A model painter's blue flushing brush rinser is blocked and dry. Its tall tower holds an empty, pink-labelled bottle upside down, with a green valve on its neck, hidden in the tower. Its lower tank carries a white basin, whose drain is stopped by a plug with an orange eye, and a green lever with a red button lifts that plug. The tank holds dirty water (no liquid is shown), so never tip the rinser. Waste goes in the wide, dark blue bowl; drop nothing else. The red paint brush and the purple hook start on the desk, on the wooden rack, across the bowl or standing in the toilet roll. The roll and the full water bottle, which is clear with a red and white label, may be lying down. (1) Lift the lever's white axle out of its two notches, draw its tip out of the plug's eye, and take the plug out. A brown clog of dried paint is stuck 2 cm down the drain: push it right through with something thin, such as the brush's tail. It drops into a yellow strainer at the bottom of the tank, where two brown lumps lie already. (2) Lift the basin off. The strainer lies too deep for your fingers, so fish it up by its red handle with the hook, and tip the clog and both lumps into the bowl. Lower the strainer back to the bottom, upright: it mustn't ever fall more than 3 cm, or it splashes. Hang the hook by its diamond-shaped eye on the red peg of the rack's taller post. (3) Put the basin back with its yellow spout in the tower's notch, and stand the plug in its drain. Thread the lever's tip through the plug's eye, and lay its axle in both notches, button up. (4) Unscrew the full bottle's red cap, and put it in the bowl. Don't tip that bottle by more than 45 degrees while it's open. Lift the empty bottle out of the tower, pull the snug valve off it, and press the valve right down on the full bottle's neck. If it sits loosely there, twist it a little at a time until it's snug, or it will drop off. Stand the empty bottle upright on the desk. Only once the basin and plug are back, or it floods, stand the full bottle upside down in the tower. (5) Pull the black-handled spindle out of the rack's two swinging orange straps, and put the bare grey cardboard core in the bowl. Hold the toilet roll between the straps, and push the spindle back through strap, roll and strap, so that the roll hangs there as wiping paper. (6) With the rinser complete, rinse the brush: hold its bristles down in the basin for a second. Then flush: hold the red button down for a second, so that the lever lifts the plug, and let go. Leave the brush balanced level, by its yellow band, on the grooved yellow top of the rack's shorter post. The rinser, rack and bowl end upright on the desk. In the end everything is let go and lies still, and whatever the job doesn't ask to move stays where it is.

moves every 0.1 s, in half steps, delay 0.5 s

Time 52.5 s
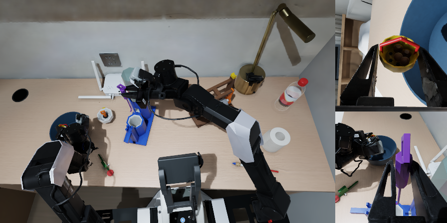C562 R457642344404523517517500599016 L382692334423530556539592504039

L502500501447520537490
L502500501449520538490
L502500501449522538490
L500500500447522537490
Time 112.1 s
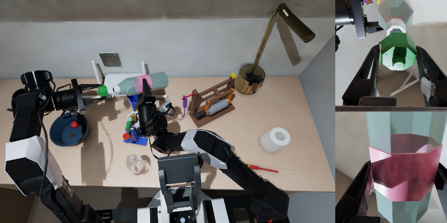C562 R471653361484473595454587517060 L442642344585533542469467589037

L497502501
hold
hold
hold
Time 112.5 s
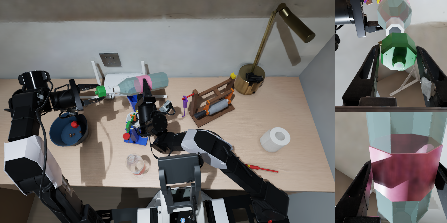C562 R471653361484473595454587517060 L441642344585533542469467589037

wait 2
R527492508502510477490
R553482514503522455490
R581470520505530443490
R591462518506532435490
R596468516503532427490
R599472515502532424490
R602474514500532423490
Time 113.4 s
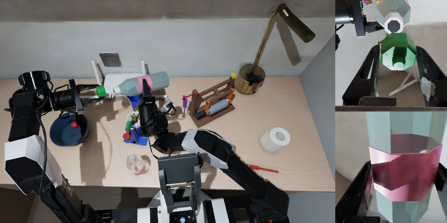C562 R473654362485475596467592519060 L441643344585533542468467589037

R603476515499532422490
R605478511497534421490
R608480510496534423490
R609484509493534424490
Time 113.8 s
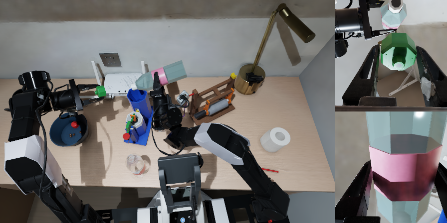C562 R489649365494477597523594524060 L441643344585533542468467589037

R611488508492534423490
R612492506487536423490
R614494502482538425490
R617500499476538427490
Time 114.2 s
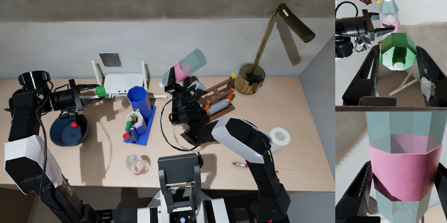C562 R509646368503479598577563511060 L441643344585533542468467589037

R620506498474540428490
R625514496470542431490
R627524493464544435490
R633532489458546439490
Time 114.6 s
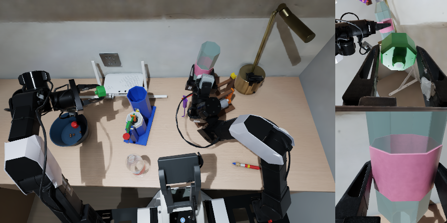C562 R530645370516482597598509485060 L441643344585533542468467589037

R633538489454548443490
R629542487450548446490
R626546486447546449490
R619550487441542451490
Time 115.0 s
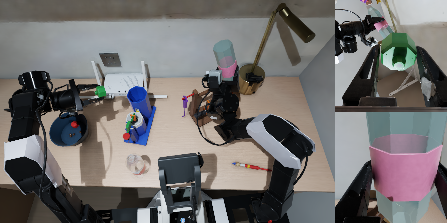C562 R554647370536488593580454463060 L441643344585533542468467589037

R613550489436540453490
R567530494462524473490
R524510500490508493490
hold
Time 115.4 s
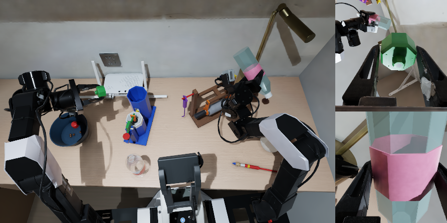C562 R579656368561498579539414467060 L441643344585533542468467589037

hold
hold
hold
hold
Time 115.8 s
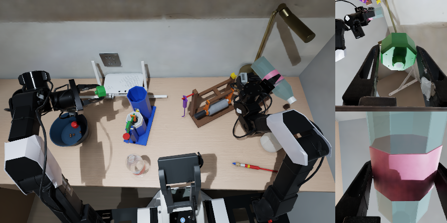C562 R597664366578504563510401493060 L441643344585533542468467589037

hold
R537518495471512482490
R574536492440524463490
R595548491425530458490
R589550493423526462490
R583548492420520467490
R581548491419518471490
R576544493418514473490
R571542493420510478490
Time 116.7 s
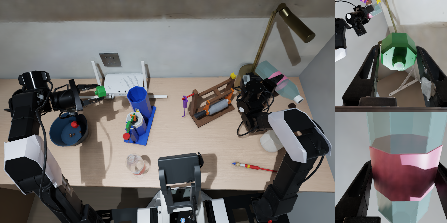C562 R605667365583506555494402520060 L441643344585533542468467589037

R561540493428508484490
R554536494435506488490
R544530496443504489490
R539528496451502492490
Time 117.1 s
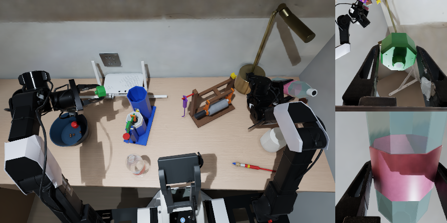C562 R621677364592512538479434572060 L441643344585533542468467589037

R524536496470502497490
R511544494487502499490
R503542495
R501540494
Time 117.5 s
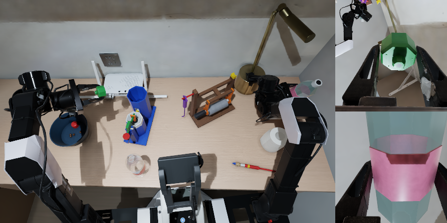C562 R632684363595517527476480595060 L441643344585533542468467589037

R500522496
R502508496
R501504498498500499523
R501504498498500499523
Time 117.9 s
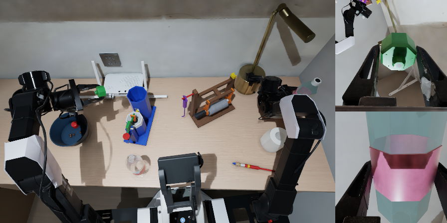C562 R636691363595519524477497597060 L441643344585533542468467589037

R499504497497500501517
R500506496
R501504498
hold
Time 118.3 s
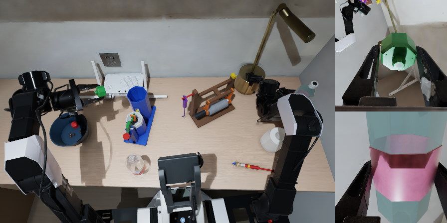C562 R636694363595519523477497597063 L441643344585533542468467589037

hold
hold
hold
hold
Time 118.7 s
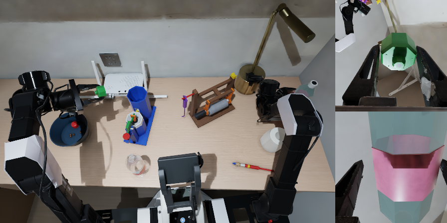C562 R636694363595519523477498597083 L441643344585533542468467589037

hold
R472492494
R446484488503500499500
R424476489
R420474487
R431482492517490515500
R441488499534486531500
R437486497547486546500
R428486493552486555500
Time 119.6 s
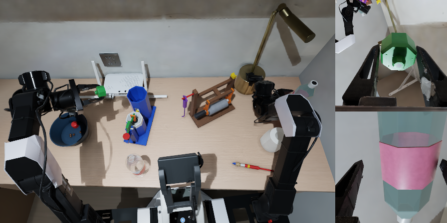C562 R631694360596519521479498598083 L441643344585533542468467589037

R414484486555488563500
R405486480553492571500
R398488473544496576500
R393490468539498578500
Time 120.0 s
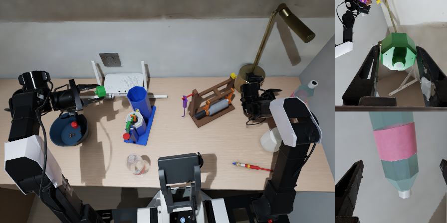C562 R617692359591528531475476594083 L441643344585533542468467589037

R387492463530502582500
R384494459522506585500
R381490458513510586500
R379488457506512587500
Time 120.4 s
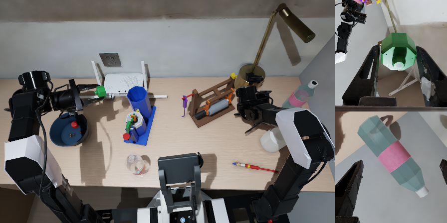C562 R600691357569552551494434575083 L441643344585533542468467589037

R375490455494516585500
R375490451485520584500
R374494448472522580500
R373496445463522575500
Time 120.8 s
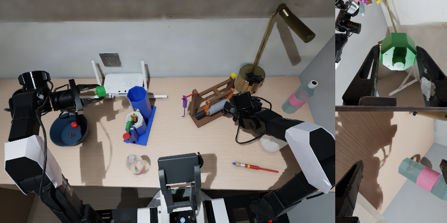C562 R577691349533572561542431559083 L441643344585533542468467589037

R374496448454526567500
R376500445445528561500
R376498445438528553500
R378498444434526547500
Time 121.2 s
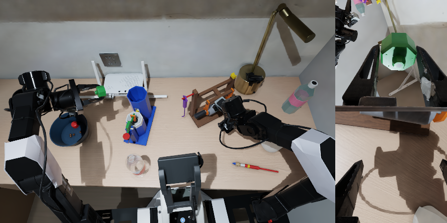C562 R552691340492584553583476550083 L441643344585533542468467589037

R428500469462514524500
R477502492491500505500
R497496503
R498496504
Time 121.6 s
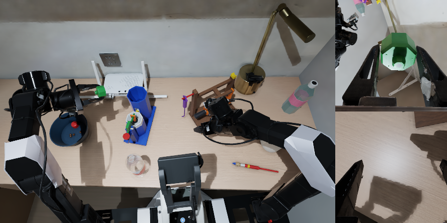C562 R526691328458586528590535526083 L441643344585533542468467589037

R499496502
hold
hold
R455498477466512515500
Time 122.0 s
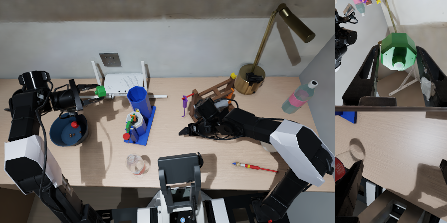C562 R514691322447584511585553508083 L441643344585533542468467589037

R410498456432526528500
R393504450418524524500
R394506448416520519500
R404504455413516512500
R408504460414512511500
R422508468416506505500
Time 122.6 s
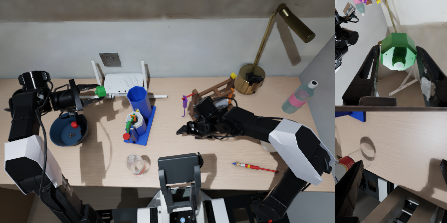C562 R508689320441580503580559492083 L441643344585533542468467589037

R432508471421500505500
R447508482432498504500
R458508485443494504500
R472504489456494504500
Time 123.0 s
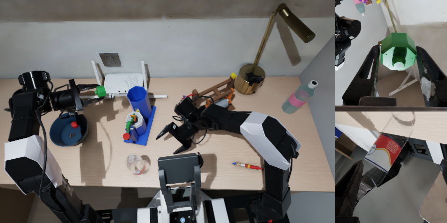C562 R488689309428561467567548444083 L441643344585533542468467589037

R477506492466494502500
R486502496482496501500
R492504498
R498500499
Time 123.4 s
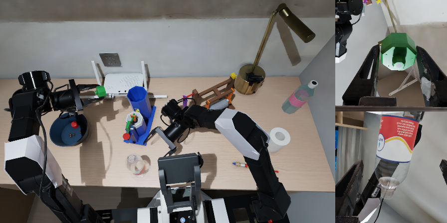C562 R476689304426533441566514426083 L441643344585533542468467589037

hold
R499498497
hold
hold
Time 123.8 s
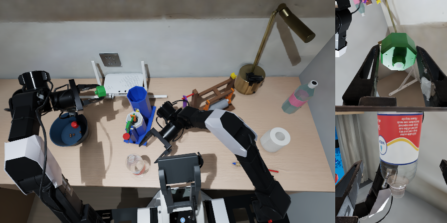C562 R473690303428520434568500426083 L441643344585533542468467589037

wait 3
R482500483
R468502470
R473502468
R479504475
R480506482
R482506483
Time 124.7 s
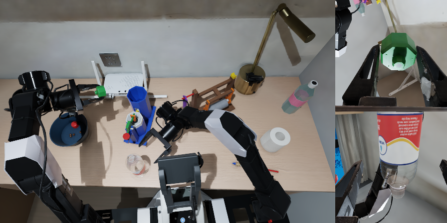C562 R472690303428519434568499426083 L441643344585533542468467589037

R484508486
R488506488
R491506491
R490508493
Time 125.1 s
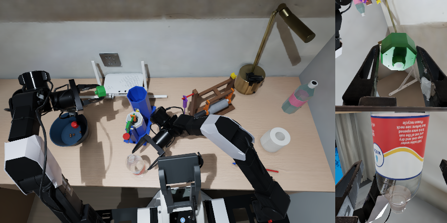C562 R466690296429519433569499427083 L441643344585533542468467589037

R489510490
R490510489
R489510490
R494508495
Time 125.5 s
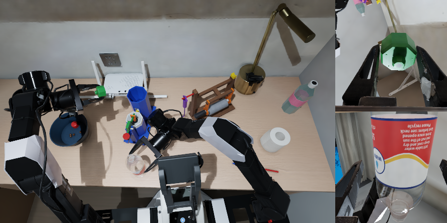C562 R464690294428519433568500427083 L441643344585533542468467589037

R498506499
R499504502500502500460
R499504502500502500460
R499504502500500500472
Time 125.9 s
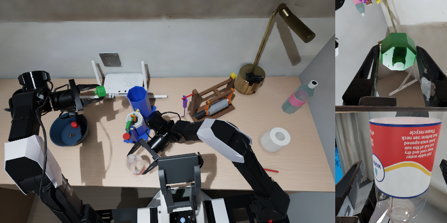C562 R462691293428519433568500427083 L441643344585533542468467589037

R500504500500500500480
R502504501501500498480
R502502501500500500480
R500502500
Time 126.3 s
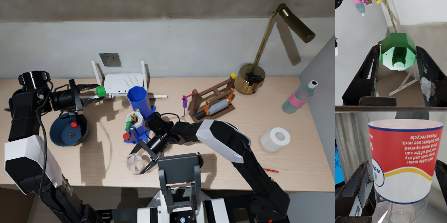C562 R461691292428518433568500427065 L441643344585533542468467589037

hold
hold
hold
R500480500 L516508481494498513490
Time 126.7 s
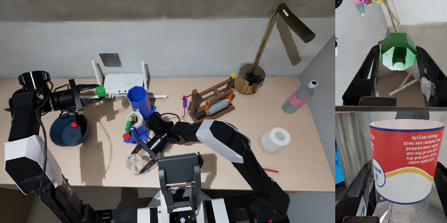C562 R461691292428518433568501427061 L441643344585533542468467589037

R499456502 L534516461486494526490
R509458519504508495490 L555514438485500537490
R517460534510514493490 L567506423489508543490
R528462555515522492490 L573508415493518548490
R534466569520528490490 L575510409496524551490
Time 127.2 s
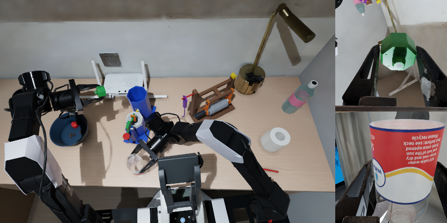C562 R461691292428518433568500427061 L441644344584535542468468589037

R540468576524530487490 L574510411498530547490
R540470571523530484490 L572508417499536541490
R534470564522528486490 L561510431500534533490
R528470557524526487490 L553512443503532528490
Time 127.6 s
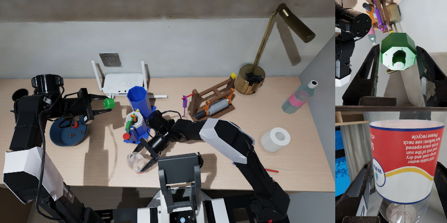C562 R463691295426528438563495422061 L448650334568562539474471592037

R521474545521520488490 L538508460501524521490
R517476539519516491490 L530506470500520513490
R510480531516512494490 L516502485501512507490
R510482527513510495490 L508502493
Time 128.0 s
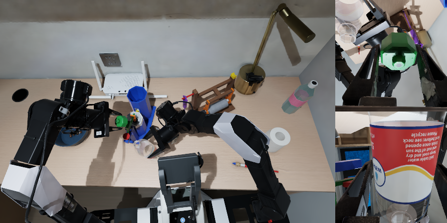C562 R471691309422548460545499411061 L458654320548583527499469595037

R503482517509506500490
R499480511505502504490
R498478508504502506490
R498480508504502506490
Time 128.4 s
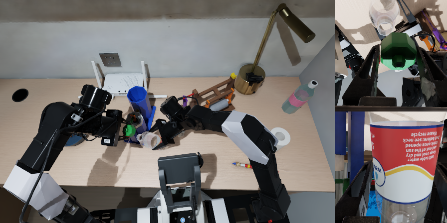C562 R476692316425561477533505406061 L464655313540589522516469594037

R498480508504502506490
R498480508505502504490
R497480507
R497480503
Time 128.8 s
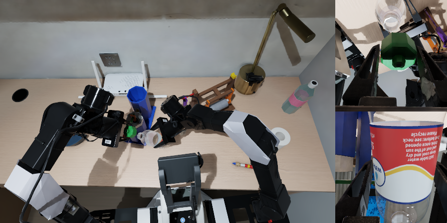C562 R477692318426565481531507405061 L464655313540589522518469594037

R495482502
R496486500
R496490500
R498496499
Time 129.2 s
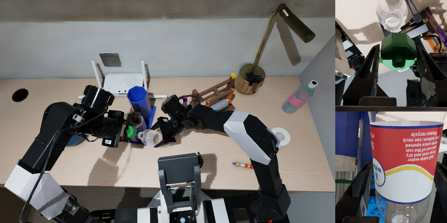C562 R477692319426565482530507405061 L464655313540589521518469593037

hold
hold
hold
hold
